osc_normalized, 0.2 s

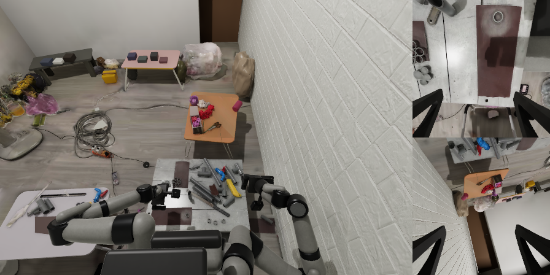R 300 -257 379, 76 17 -63, -2 97 24, 89. L 297 176 145, 2 -13 -99, -100 4 -3, 89. Camera -119 -55 1183, 63 0 -77, -2 -100 -1

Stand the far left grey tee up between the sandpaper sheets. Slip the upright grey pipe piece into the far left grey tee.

[0.161, 0.006, -0.161, 0.486, 0.036, 0.029, -0.98, 0.011, -0.035, -0.029, -0.229, -0.051, -0.035, -0.98]
